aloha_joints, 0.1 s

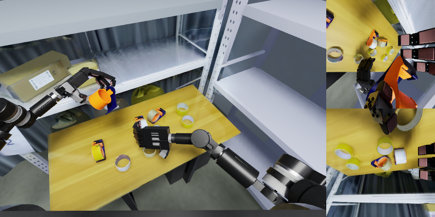R joints 141 -96 -142 -55 -91 -39 63, 586 25 158, -3 29 -96, 78 60 16, 95, tips -32 88 163, 15 190 211, 12 214 186, 12 233 155. L joints 35 49 132 78 35 19 54, 653 280 420, -20 -97 15, -89 24 38, 55, tips -36 -93 158, 5 -179 185, -29 -180 147, -34 -184 109. Torso joints 25. Base. Camera 113 -3 932, 67 -1 -75, -1 -100 1
[0.612, 0.858, 2.302, 1.366, 0.608, 0.323, 0.941, 0.45, -0.036, -0.093, 0.158, 0.005, -0.179, 0.185, -0.029, -0.180, 0.147, -0.034, -0.184, 0.109, 2.458, -1.680, -2.473, -0.952, -1.587, -0.674, 1.102, 0.81, -0.032, 0.088, 0.163, 0.015, 0.190, 0.211, 0.012, 0.214, 0.186, 0.012, 0.233, 0.155, 0.025, 0.000, 0.000, 0.000]

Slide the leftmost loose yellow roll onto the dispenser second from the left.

[0.612, 0.858, 2.302, 1.366, 0.608, 0.323, 0.941, 0.43, -0.035, -0.094, 0.158, 0.005, -0.179, 0.185, -0.029, -0.180, 0.147, -0.034, -0.184, 0.109, 2.481, -1.677, -2.353, -0.891, -1.749, -0.735, 1.265, 0.81, -0.032, 0.089, 0.162, 0.014, 0.190, 0.211, 0.012, 0.214, 0.185, 0.012, 0.233, 0.155, 0.025, 0.000, 0.000, 0.000]
